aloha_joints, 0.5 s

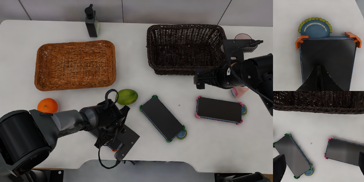R joints 14 77 -62 0 58 10, 296 -227 237, 31 13 -94, 12 -99 -9, 99. L joints -53 109 -50 0 38 72, 174 72 40, -1 2 -100, -82 57 2, 0. Camera 3 1 907, 35 0 -94, 2 -100 1
[-0.922, 1.901, -0.881, -0.007, 0.665, 1.253, 0.00, 0.243, 1.339, -1.078, 0.002, 1.019, 0.170, 0.99]

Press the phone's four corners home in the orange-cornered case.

[-0.682, 1.803, -0.718, -0.001, 0.605, 1.492, 0.00, 0.243, 1.339, -1.078, 0.002, 1.019, 0.170, 1.00]
